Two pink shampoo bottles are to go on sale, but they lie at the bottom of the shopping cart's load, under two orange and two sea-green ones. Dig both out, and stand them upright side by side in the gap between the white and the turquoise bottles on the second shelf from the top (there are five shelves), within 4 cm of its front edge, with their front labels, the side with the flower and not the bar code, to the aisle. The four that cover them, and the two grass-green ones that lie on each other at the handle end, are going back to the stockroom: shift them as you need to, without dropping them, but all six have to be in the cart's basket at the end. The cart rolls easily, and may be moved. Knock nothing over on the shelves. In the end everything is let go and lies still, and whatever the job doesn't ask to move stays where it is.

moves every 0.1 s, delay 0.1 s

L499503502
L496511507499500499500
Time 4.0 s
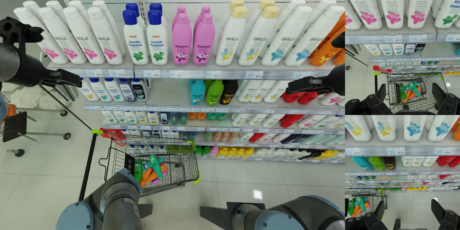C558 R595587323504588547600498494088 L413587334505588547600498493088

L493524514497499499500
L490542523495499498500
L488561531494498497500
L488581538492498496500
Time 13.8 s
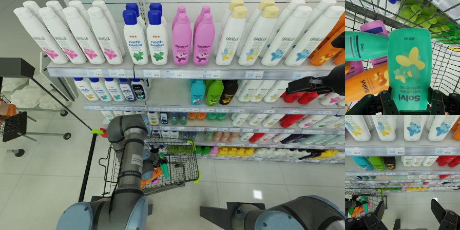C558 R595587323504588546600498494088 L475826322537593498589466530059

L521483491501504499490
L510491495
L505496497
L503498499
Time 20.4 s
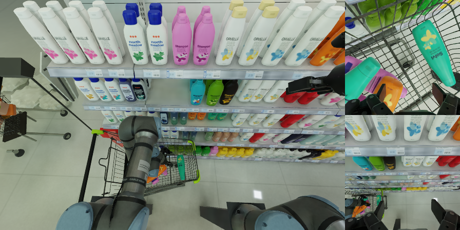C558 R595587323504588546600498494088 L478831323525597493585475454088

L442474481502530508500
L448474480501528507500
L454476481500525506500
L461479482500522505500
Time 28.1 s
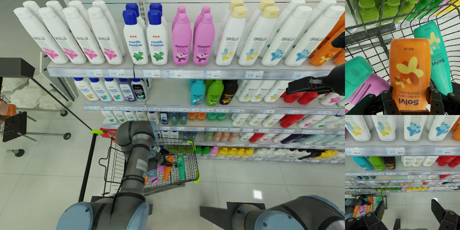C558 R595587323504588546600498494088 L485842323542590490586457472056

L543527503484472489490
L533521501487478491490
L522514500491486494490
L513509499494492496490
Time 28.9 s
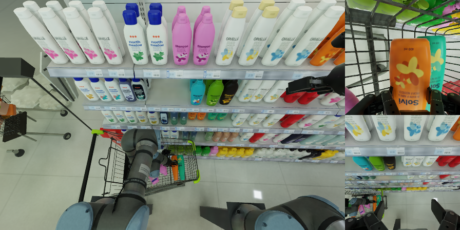C558 R595587323504588546600498494088 L498850324555583490584446505056

hold
hold
hold
hold
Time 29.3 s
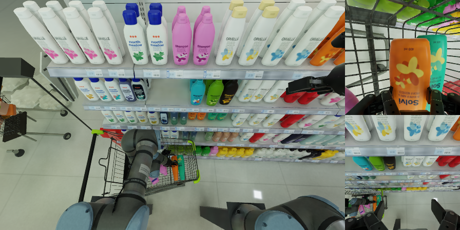C558 R595587323504588546600498494088 L498850324555583490584445506056

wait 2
L500499501500500500532
L500499501500500500532
L500499501500500500532
L500499501500500500532
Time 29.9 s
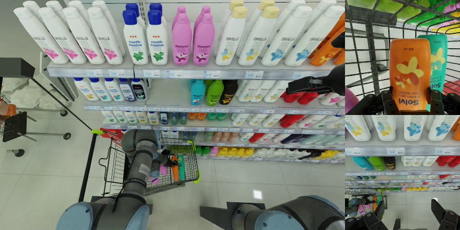C558 R595587323504588546600498494088 L498850324555583490584445506056

L500499501500500500531
L500499501500500500517
hold
hold
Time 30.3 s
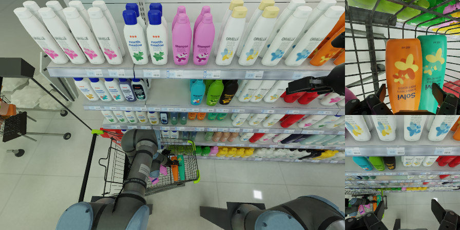C558 R595587323504588546600498494088 L498850324555583490584445506088

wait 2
L494492499
L481473496
L469453493
L466447492
L472456493
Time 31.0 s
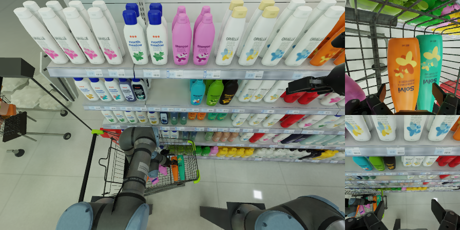C558 R595587323504588546600498494088 L495845323555583490584445506088

L481470495
L490483497
L495492499
L498496500
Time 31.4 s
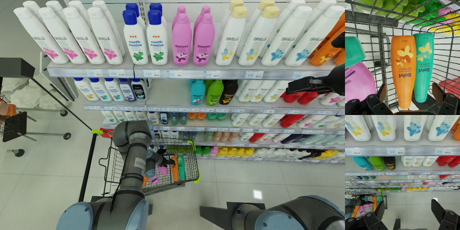C558 R595587323504588546600498494088 L489836322555583490584445506088

L499499500
hold
hold
hold
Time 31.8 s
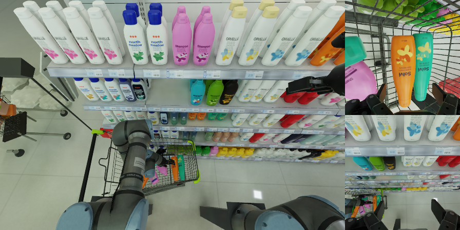C558 R595587323504588546600498494088 L489835322555583490584445506088

hold
hold
hold
L501501498
hold
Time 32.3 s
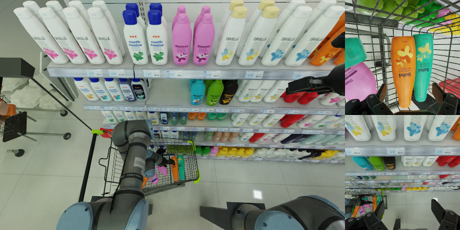C558 R595587323504588546600498494088 L489835322555583490584445506088

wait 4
L499499500501501500500
L495499501502503501500
L490499503505506502500
L484499506508510503500
L477499509511515504500
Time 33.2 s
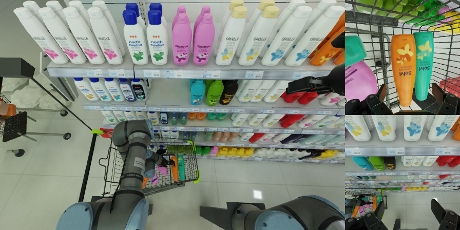C558 R595587323504588546600498494088 L488835321554583490584446503088

L471499510514519506500
L465498511516524507500
L460497512517527508500
L455496512518531509500
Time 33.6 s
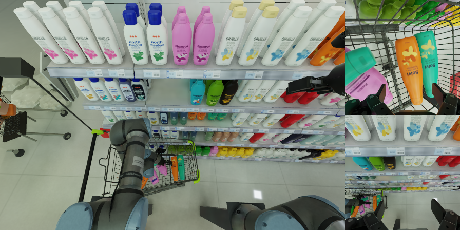C558 R595587323504588546600498494088 L482835323549587491585450485088

L451495511518533509500
L448494510518536510500
L446493509517537510500
L445492508516539510500
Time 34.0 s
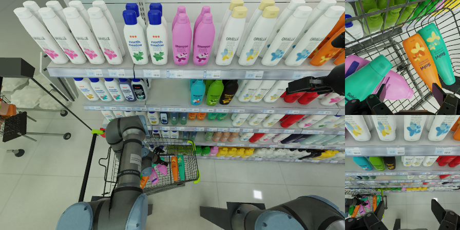C558 R595587323504588546600498494088 L471834325541591492580460456088

L444492507515539510500
L445491505513539510500
L447490504512537510500
L450490503510535509500
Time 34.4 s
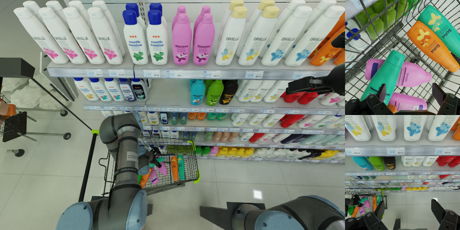C558 R595587323504588546600498494088 L458833327531595493564474428088

L454490502508533509500
L458490501506529508500
L464491501505525507500
L471492500504520505500
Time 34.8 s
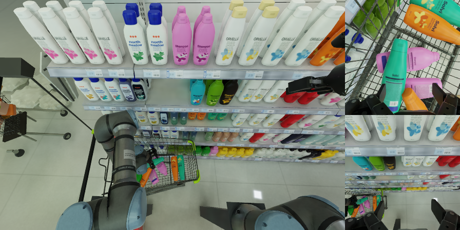C558 R595587323504588546600498494088 L447830327522597492543484411088

L478494501503515504500
L486496501502510502500
L491498502501506502500
L495499502501503501500
